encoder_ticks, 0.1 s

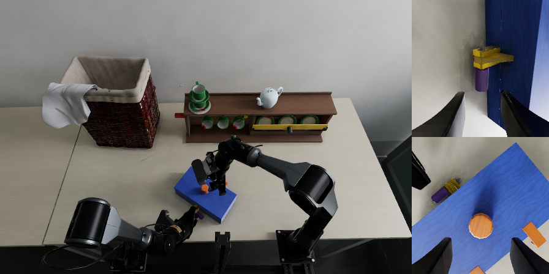R joints 46 102 -71 21 56 -69, 208 4 147, -8 34 -94, 97 24 0, 52. L joints -97 88 -16 -87 -32 -56, 95 69 61, 52 -39 -76, 61 -46 65, 32. Camera -158 4 998, 55 0 -83, -3 -100 -3
2572,3208,1238,2289,2688,1258,52,948,3050,1871,1059,1679,1416,32

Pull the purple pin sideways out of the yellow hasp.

2575,3217,1248,2293,2671,1253,52,948,3050,1871,1059,1679,1416,32
